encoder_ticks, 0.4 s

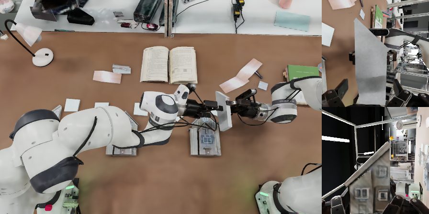R joints -13 31 10 -140 87 74 -80, 381 -254 229, -3 94 34, -1 34 -94, 72. L joints -69 32 7 -98 -119 150 39, 343 -222 245, 3 -93 -38, 2 -38 93, 87. Camera 1 4 1129, 38 2 -93, 3 -100 -1
1904,2402,2157,455,3034,2884,1139,72,1264,2409,2128,931,691,3755,2495,87

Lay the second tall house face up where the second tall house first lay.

1904,2277,2105,399,2971,3011,1200,32,1273,2344,2138,850,693,3733,2514,87
